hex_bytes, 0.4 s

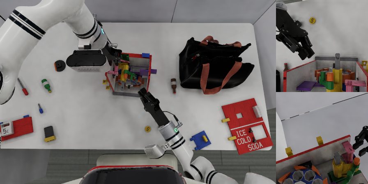R 15 702 182, -56 -12 82, 29 -95 6, 17. L -84 619 265, 20 98 -2, -98 20 9, 17. Camera 866, 0 97 25, 100 0 0

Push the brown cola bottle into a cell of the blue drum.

800800800800800800B9E7FD8077F0800800800B1D
